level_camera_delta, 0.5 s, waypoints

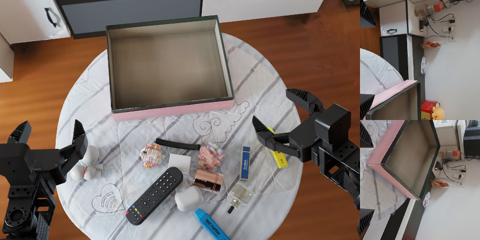R 186 652 309, -53 37 76, 79 -11 60, 87. L -260 651 275, -4 30 95, 100 1 4, 94. Camera 754, 0 92 39, 100 0 0

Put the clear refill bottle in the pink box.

R493507467497461480489
